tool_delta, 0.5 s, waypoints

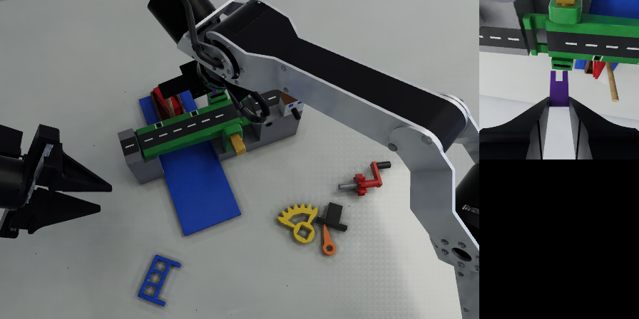R -41 478 371, -13 83 55, -92 11 -38, 23. L -182 451 156, 77 63 5, -54 70 -47, 36. Camera 636, 0 91 42, 100 0 0

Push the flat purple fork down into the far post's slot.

R512503511501501500477 L500500503500501500501
